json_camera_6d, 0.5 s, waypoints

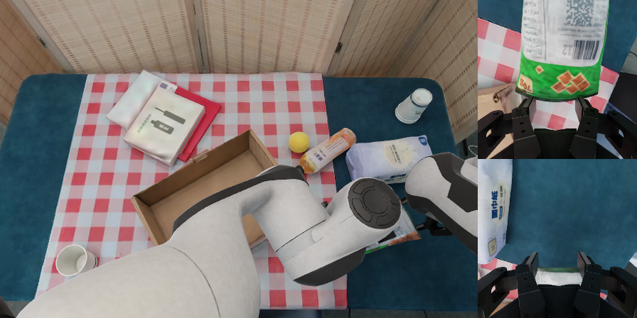R 404 125 727, -8 42 90, 34 86 -38, 50. L 198 182 703, 7 39 92, 32 86 -39, 50. Camera 869, -1 -40 -92
{"right": {"position": [0.404, 0.125, 0.727], "rotation": [0.938, -0.275, 0.211, 0.337, 0.863, -0.377], "gripper": 0.050}, "left": {"position": [0.198, 0.182, 0.703], "rotation": [0.943, -0.326, 0.061, 0.323, 0.863, -0.389], "gripper": 0.050}}

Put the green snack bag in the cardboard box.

{"right": {"position": [0.314, 0.086, 0.713], "rotation": [0.943, -0.251, 0.219, 0.319, 0.867, -0.382], "gripper": 0.050}, "left": {"position": [0.128, 0.152, 0.684], "rotation": [0.939, -0.341, 0.032, 0.328, 0.865, -0.379], "gripper": 0.050}}
